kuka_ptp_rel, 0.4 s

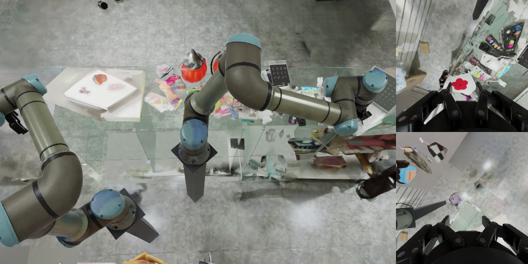R joints 263 -93 100 -97 -90 88, -475 -292 284, 0 0 -100, -100 8 0, 88. L joints 133 -69 87 -120 -82 -34, 376 812 208, 5 24 -97, -98 20 0, 63. Camera 395 -108 1390, -30 27 -91, 66 75 0

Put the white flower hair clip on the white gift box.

L: PTP_REL {A1 3.30, A2 -11.80, A3 10.57, A4 2.81, A5 2.02, A6 -10.23}
L: GRIP(23.3)
